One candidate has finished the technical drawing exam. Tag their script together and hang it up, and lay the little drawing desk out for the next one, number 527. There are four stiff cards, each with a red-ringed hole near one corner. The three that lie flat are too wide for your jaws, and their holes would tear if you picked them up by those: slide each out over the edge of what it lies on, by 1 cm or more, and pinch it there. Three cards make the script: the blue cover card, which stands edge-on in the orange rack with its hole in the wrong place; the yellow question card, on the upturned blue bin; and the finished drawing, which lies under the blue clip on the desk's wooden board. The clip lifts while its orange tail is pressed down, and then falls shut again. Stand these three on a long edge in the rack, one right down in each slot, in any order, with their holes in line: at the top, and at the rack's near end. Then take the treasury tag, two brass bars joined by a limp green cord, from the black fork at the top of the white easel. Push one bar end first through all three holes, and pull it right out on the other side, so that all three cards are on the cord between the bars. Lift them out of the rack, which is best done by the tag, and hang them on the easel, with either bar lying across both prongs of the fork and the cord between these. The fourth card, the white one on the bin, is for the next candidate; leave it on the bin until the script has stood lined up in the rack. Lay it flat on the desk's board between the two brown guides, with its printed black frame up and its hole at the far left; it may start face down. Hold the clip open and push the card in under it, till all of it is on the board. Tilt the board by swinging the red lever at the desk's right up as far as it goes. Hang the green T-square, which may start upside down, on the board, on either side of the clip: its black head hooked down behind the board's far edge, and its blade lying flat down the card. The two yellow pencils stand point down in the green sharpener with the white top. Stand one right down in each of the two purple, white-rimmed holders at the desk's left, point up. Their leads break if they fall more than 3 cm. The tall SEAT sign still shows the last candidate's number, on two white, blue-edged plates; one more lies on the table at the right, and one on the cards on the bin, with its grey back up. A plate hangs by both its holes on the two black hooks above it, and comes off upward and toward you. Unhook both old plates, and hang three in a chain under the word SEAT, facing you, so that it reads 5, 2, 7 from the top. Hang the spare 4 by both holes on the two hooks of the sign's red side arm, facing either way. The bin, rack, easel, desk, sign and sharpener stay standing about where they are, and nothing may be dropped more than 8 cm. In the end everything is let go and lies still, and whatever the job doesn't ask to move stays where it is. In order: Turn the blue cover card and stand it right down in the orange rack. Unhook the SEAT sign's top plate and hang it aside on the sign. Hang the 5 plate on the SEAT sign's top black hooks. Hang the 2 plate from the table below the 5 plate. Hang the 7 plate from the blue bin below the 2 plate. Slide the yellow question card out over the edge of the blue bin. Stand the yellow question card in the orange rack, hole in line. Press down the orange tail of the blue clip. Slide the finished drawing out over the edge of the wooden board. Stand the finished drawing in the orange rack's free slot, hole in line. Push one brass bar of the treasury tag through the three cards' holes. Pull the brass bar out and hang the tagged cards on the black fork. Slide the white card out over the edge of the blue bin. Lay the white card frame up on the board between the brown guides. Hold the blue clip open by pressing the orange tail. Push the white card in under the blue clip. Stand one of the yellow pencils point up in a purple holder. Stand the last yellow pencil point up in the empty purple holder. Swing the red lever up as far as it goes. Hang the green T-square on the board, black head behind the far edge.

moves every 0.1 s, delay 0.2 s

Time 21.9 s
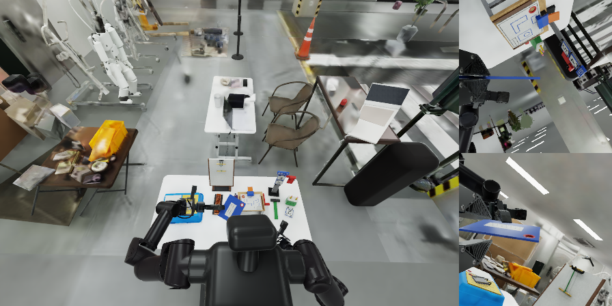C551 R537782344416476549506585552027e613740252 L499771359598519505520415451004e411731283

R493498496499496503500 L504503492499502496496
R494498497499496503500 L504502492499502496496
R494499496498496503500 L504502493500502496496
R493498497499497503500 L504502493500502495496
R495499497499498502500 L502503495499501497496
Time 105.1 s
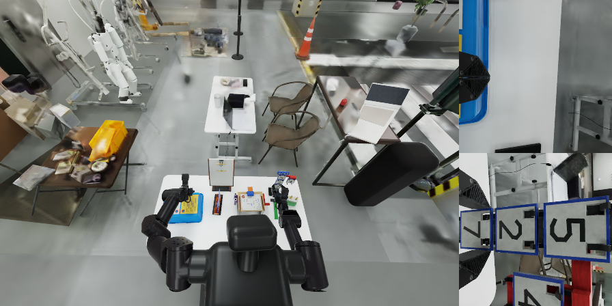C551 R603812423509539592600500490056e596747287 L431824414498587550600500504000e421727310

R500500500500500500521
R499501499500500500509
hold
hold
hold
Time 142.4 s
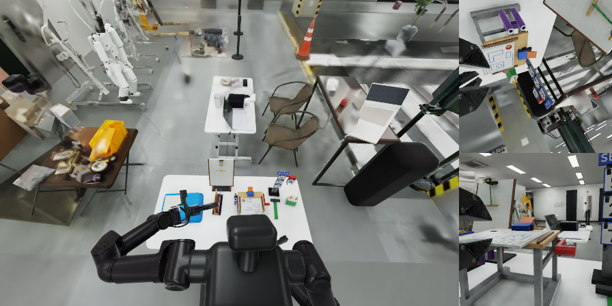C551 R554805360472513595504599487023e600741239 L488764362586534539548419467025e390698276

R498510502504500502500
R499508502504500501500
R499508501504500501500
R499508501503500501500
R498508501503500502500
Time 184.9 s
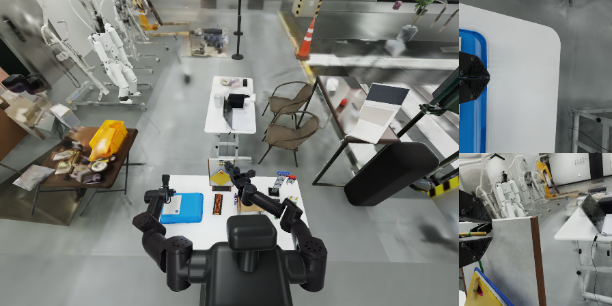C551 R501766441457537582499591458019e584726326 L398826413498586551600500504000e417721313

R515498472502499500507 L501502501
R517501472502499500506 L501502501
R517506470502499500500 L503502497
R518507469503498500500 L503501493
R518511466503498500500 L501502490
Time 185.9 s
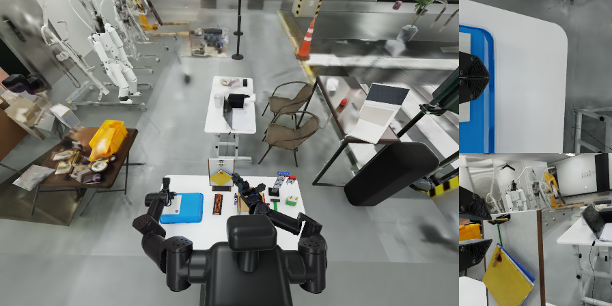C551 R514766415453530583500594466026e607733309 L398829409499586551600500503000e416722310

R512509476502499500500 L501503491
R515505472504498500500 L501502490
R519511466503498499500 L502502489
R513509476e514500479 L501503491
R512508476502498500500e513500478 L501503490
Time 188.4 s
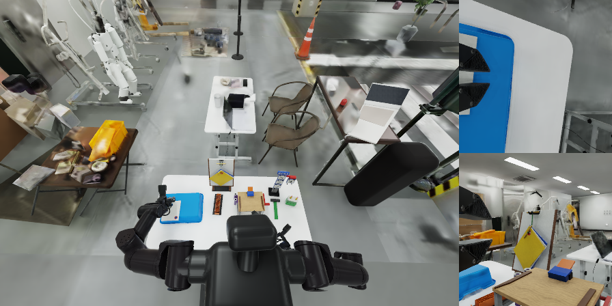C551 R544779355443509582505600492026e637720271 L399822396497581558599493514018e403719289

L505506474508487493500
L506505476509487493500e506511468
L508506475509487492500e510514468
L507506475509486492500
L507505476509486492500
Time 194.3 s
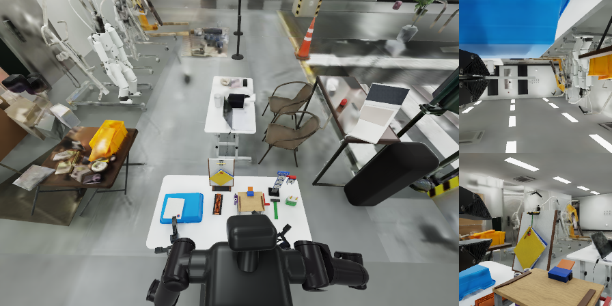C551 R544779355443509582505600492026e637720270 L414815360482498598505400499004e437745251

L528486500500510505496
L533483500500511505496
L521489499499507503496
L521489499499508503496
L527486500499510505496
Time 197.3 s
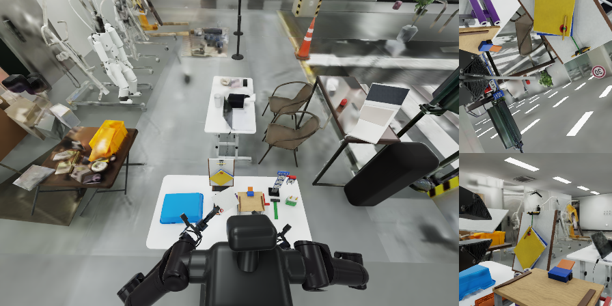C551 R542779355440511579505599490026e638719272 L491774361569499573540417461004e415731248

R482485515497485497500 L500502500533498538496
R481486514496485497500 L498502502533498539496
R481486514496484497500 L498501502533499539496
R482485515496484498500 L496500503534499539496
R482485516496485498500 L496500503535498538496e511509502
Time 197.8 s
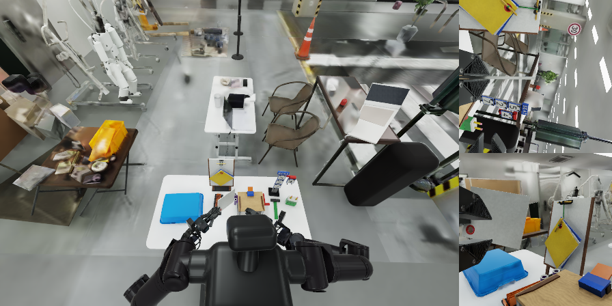C551 R532775358420522557513597482026e641713280 L492774361569500573573499431004e420735248

R489489512499492498500 L495500504520498521496e509506500
R490490511500493499500 L494499504516498518496
R487494506497490499500 L497499502521499524496
R487490510498490499500 L497497502521499523496
R492492509500495499500 L497497502512499512496
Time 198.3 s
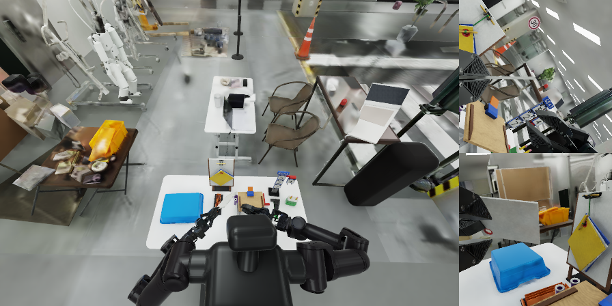C551 R526772361412527540520596479026e640712287 L491775361568500573560558444004e422737249

R494494507499496500500 L497497502509499510496
R493496504498495500500 L499500500511500513496
R492495506499495499500 L498498501511499513496
R492495505499495499500 L498499501510499512496
R492494505499495500500 L499498500511499511496
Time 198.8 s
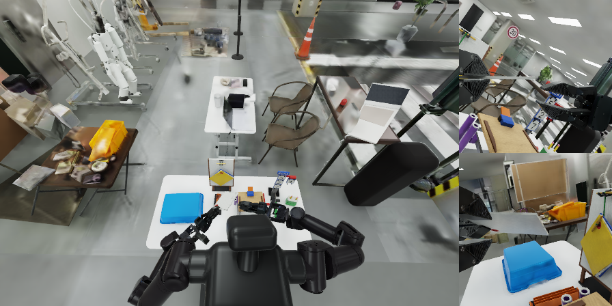C551 R522769364409529529523595478026e638713294 L491775361568500573540583463004e423737248

R493495505499495500500 L499499500511499511496
R495496504499497500500 L499499500507499507496
R497497503 L499499501502500503496
hold
hold
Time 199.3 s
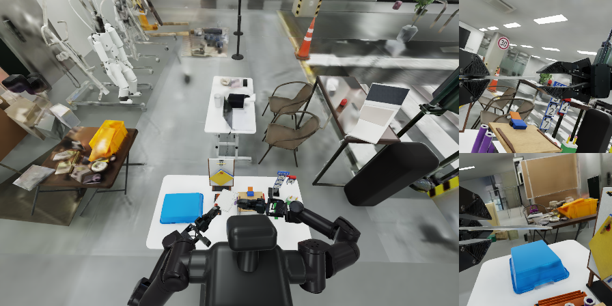C551 R520768366407530522525594478026e635714298 L491774361568499573526594477004e424737247

hold
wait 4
R494502503
R489504505
R487503506
R491502505500499500500
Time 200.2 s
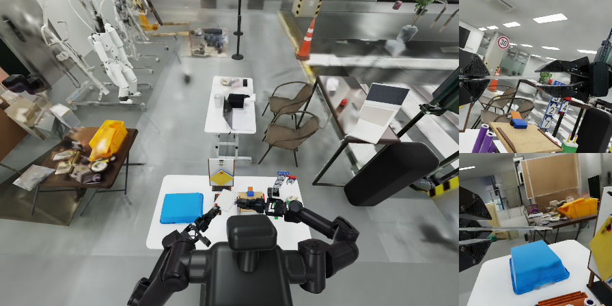C551 R518768366407530522525594477026e634714299 L491774361568499573525594477004e424737247

R493502504
R493502503
R492502501
R493503502
R494503502
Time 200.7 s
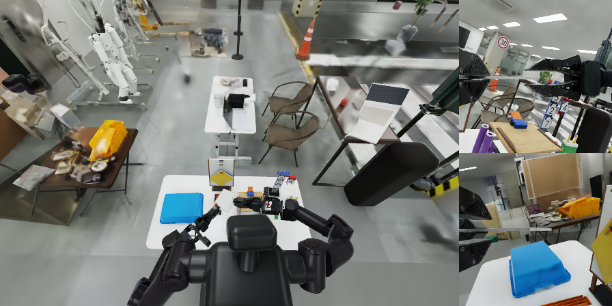C551 R514769368407530521525594477026e631717302 L491774362568499573525594477004e424737247

R496502502
R497501501
R499501501501500499474
R500501501501500499474
R500500500500500500482
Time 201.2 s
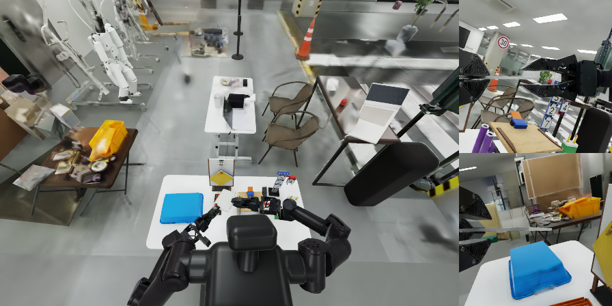C551 R511770369407530521526594477022e629718303 L491774362568499573525594477004e424737247

hold
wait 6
L500500500500500500520
L500500500500500500520
L500500500500500500517
L499500500500500500507
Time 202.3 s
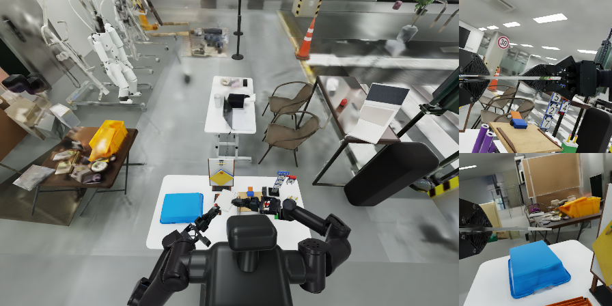C551 R511770369407531521526594478004e629718303 L491774362568499573525594477011e424737247

L499500500
hold
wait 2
L491500488
L481501477
L482503477
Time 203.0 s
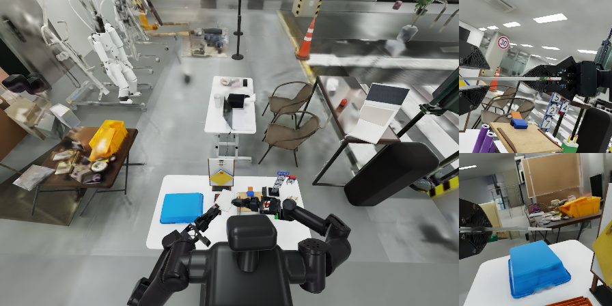C551 R511770369407531521526594478004e630718302 L490774361568499573526594478023e423737246

R509507495503508501497 L492503488484500483500
R518516490505516502497 L499501496470501466500
R524525478504518501497 L502505498466502461500
R523526476503517502497 L503505498466502461500
R522524476503517502497 L505504497467502462500
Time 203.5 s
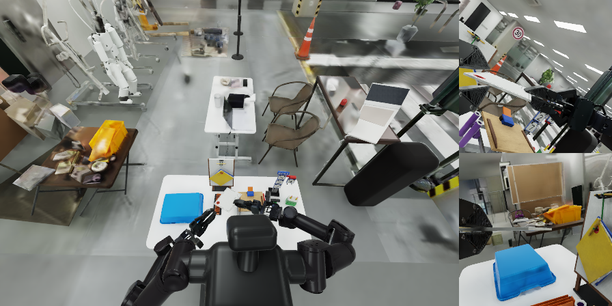C551 R516773369411527537521596481004e633719295 L484773356567499574553571454023e419733244

R513517483501510501497 L505505496479502477500
R512517482501510501497 L506503495479503476500
R519517487505516502497 L503501498470502465500
R521525477503518502497 L506501496466502460500
R519525475503517502497 L508501494466503460500
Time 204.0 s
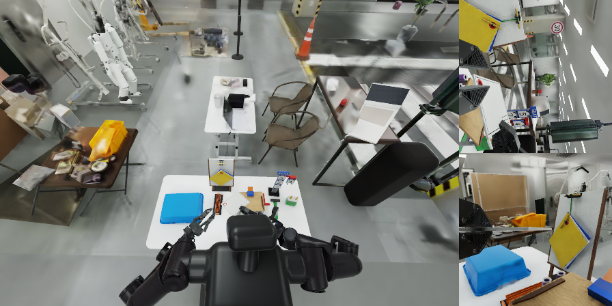C551 R526781363424521561514598484004e635722281 L483774356567498574574500433023e415731247

R520524478504518503497 L507500494466503460500
R517522481503516503497e481521468 L516503506476501477500
R513520482502513502497e481518471 L525506516486501493500
R514516487503512501497 L527505524489499497500
R514516487503512501497 L527505526489499497500
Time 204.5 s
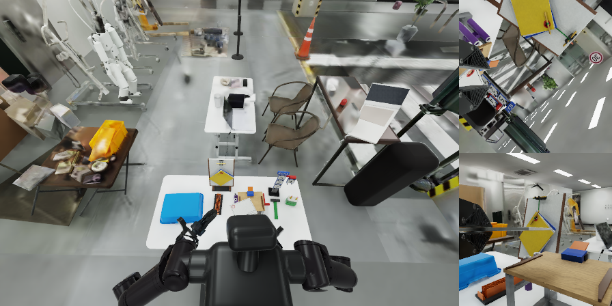C551 R537791354447511584505599490004e626732267 L488777358567505574554428456023e410727250

R514515487503512502497 L529504526490499497500
R514516487503512502497 L527504527490499497500
R514517489503512501497 L528504527490499497477
R513519490503512501497 L528504527490499497477
R513519491503512502497 L528505527490499497484
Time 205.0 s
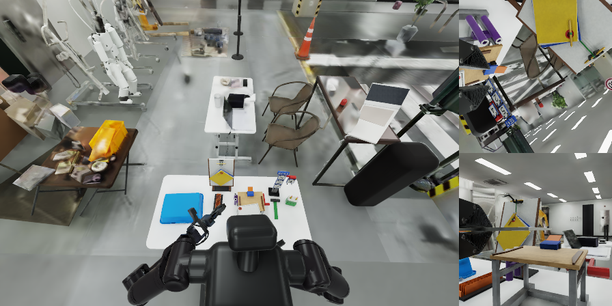C551 R544798349464504593502600496004e617738258 L500782369565517574552419472020e415734257

R507520495501507501497 L527506527489499497500
R502521499 L527505528489498497500
R500520503 L527504528490498497500
R500510504e488505499 L528505527490498497500
R499502503e493502497 L528506527490497498500
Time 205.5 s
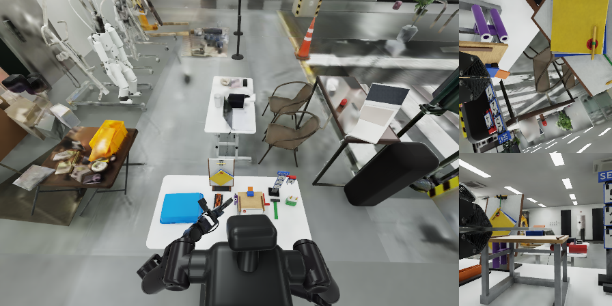C551 R548808345476501597500600499004e607743254 L513787381564531571550414492000e424742268

L528506527490496498500
L529506527490496498500
L529506527490496498500
L529505527490496498500
L528505527490496498500
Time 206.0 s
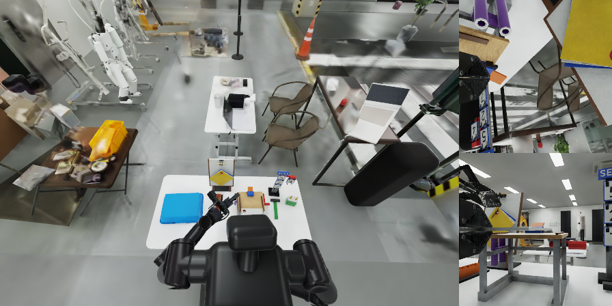C551 R548809347476501597500600500004e605744254 L526792394560543568548413513000e439748280

L529505527490496498500
L527505525490496498500
L519501516494497498500
L514501514496498499500e507493522
L513504513495498499500e504492524
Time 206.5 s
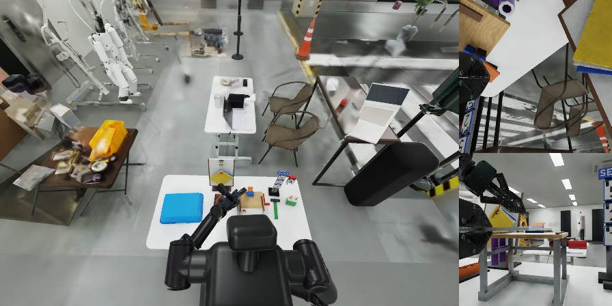C551 R548809346476501597500600499004e605744254 L538796405556554563545417532000e455749293

L512503513496499501500
L511501511497499500500
L510501508497499499500
L507501506497499500500e500493515
L506501506498499500500e497492516
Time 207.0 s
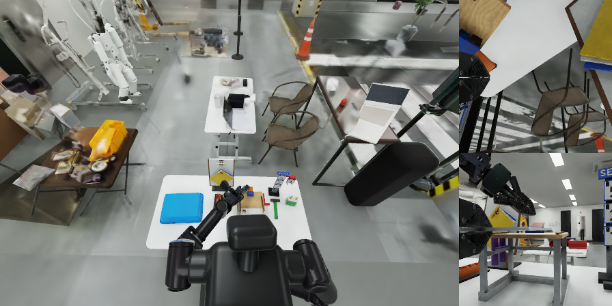C551 R548809346476501597500600499004e605744254 L544798410554558560543419540000e459746301

L504501505
L504501505499499500500
L505501505498499500500
L506500505498499500500e500493512
L503499503e497494510
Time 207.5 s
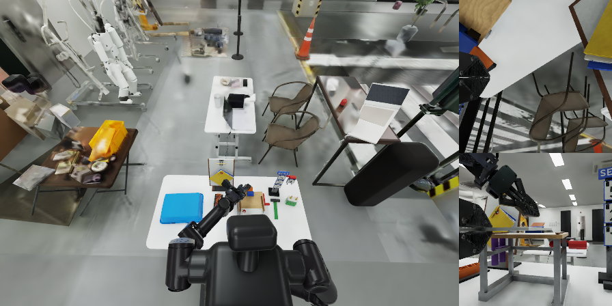C551 R548809346476501597500600499004e605744254 L546799412553561559542421544000e460744306

hold
hold
hold
hold
R502503504501499500497
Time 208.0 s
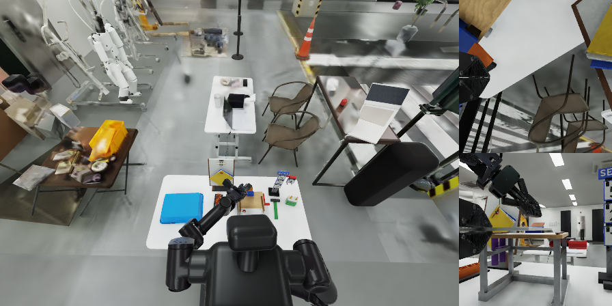C551 R548809346476501597500600499004e605744255 L547799413553562559541421546000e460743309

R504507508501498500497
R504505517
R501500523 Le494496506
R499499525 L499509498e493496506
R499499525 L497518496
R500499525 L497521496
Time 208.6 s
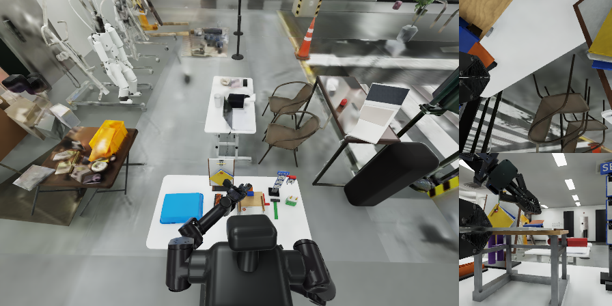C551 R549811352474500597500600500004e604745258 L548799413553561559541421546000e460742310

R500499524 L498517497
R500499516 L501509497
R500499514 L501507497
R500500513 L501507498e496496506
R500499513 L501508498e496495508
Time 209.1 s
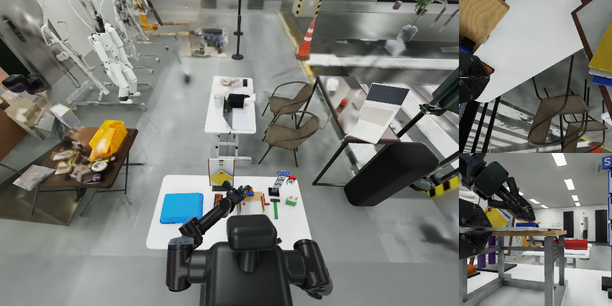C551 R548811361474500597500600500004e603746263 L547805413553561559541421545000e460742311

R500499511 L498506500
R500499508 L498504501
R501500508 L498504500
R500500508 L498503500
R500500509e495502501 L499502499
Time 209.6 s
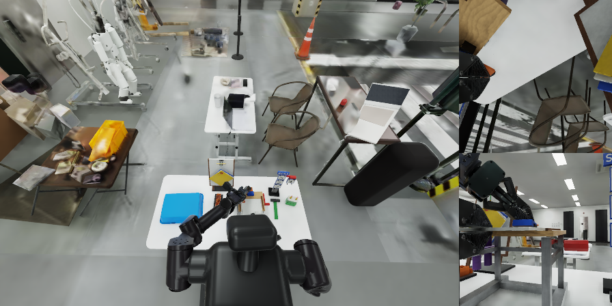C551 R548811366474500597500600500004e602747266 L547807412553561559541421545000e459741312

R501500508 L499502499e495496505
R501500504 L500502499e495496505
L499502499
hold
hold
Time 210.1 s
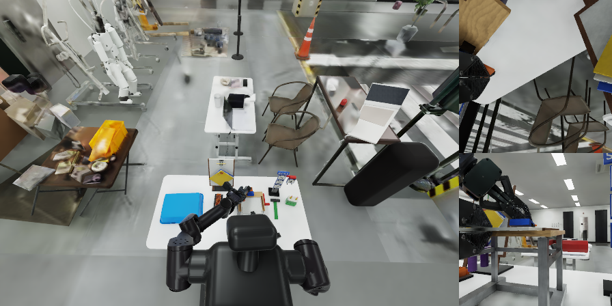C551 R548811369474500597500600500004e601747266 L547807412553561559541421545000e458740314

hold
hold
hold
hold
R501500500500500500514
R500500500500500500509
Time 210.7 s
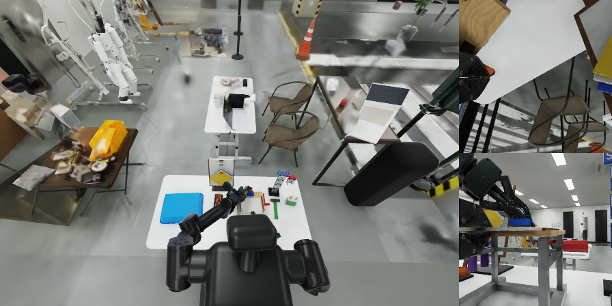C551 R548811369474500597500600500004e601747266 L547807412553561559541421545000e458740314

R500500500500500500507
hold
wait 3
R504500487
R508500475
R507503478
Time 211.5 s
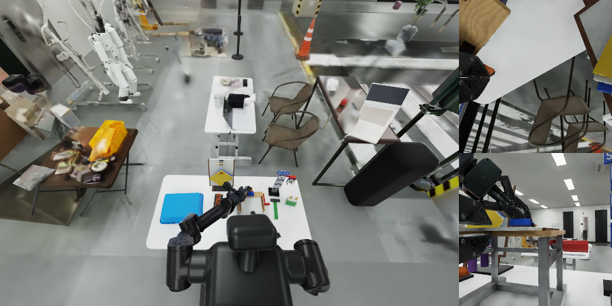C551 R549811368474499597500600501012e602747265 L547807412553561559541421545000e458740314

R503503489493502498500
R499499498487504497500
R497496498484504497489 Le496496505
R497496497484504497489 Le496495506
R497496498484505498493
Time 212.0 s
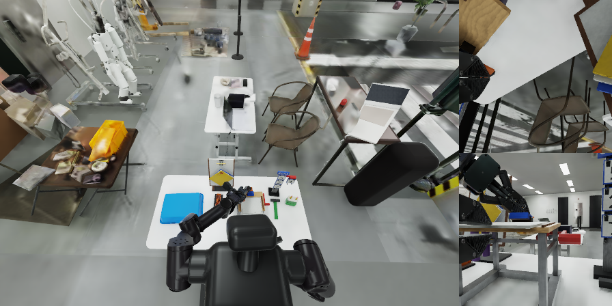C551 R550812363479513597503599487010e606745261 L547807412553561559541421546000e458739314

R496496499485505498500e502498496
R496495499485504497500e500500499
R498497499484505497500
R496495500485505498500
R495494503485505498500
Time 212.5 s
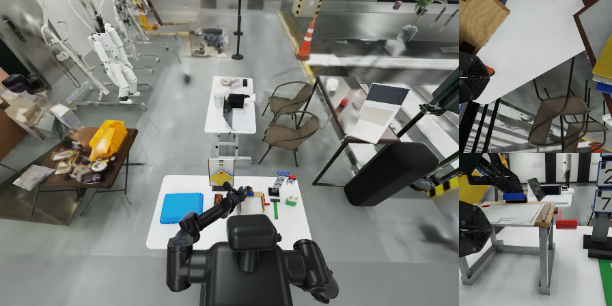C551 R550812362489543589506590457000e608744260 L547807412553561559541421545000e457738315

R494494509492502499500
R494493516 Le496495506
R498498515 Le496495506
R499499513
R500499510
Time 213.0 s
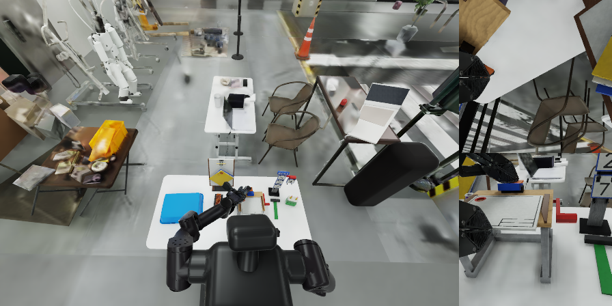C551 R548811365494557582505582443000e607745266 L547808412553561559540421546000e457738316

R500500508
R499500508
R499500508
R499500508
R499500506
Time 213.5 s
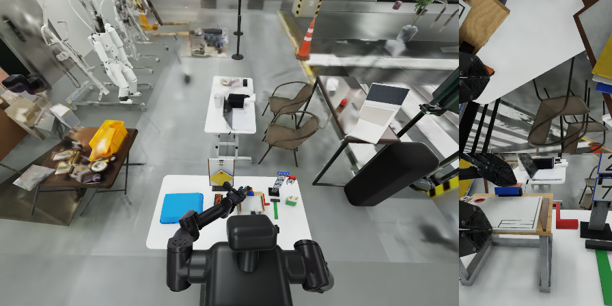C551 R548811369494557582505582443000e606745268 L547808412553561559541421545000e457737317

R499500505 Le497496505
R500500503 Le497496505
hold
Re498501496
Re498501496
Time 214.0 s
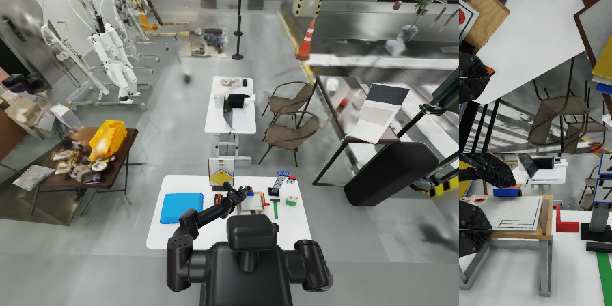C551 R548811371494557582505582443000e606746270 L547808412553561559541421545000e456736318

hold
hold
hold
R503495487500500499524 L500486499
R507490474500499498524 L500472499
R505495475500499499521 L501472502
